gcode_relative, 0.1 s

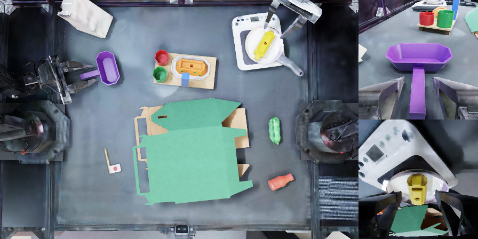R 307 -281 83, -48 29 -83, -53 -85 1, 50. L 190 297 19, 28 -90 -33, -95 -30 0, 39. Camera 2 4 852, 4 1 -100, 0 -100 -1

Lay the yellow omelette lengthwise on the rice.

T1 G91 G1 X-0.7 Y0.7 Z-1.5 A0.0 B0.0 C0.0 S49.8
T2 G91 G1 X0.0 Y0.0 Z0.0 A0.0 B0.0 C0.0 S40.5
